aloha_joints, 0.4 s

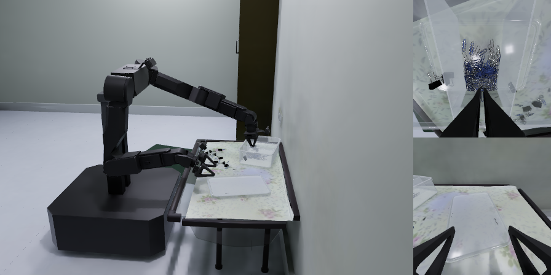R joints 5 5 -1 -106 -4 0 32, 438 -217 105, 93 1 -37, 2 -100 1, 99. L joints 64 -16 -74 36 70 4 -68, 620 207 68, 11 -3 -99, -24 -97 1, 6. Camera 598 -1754 828, -12 93 -34, 99 12 0
[1.120, -0.280, -1.288, 0.634, 1.221, 0.078, -1.194, 0.06, 0.093, 0.079, -0.012, -1.847, -0.069, -0.003, 0.565, 0.99]

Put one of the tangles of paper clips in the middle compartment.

[1.110, -0.258, -1.298, 0.574, 1.216, 0.051, -1.177, 0.21, 0.097, 0.080, -0.013, -1.841, -0.071, -0.003, 0.554, 0.99]
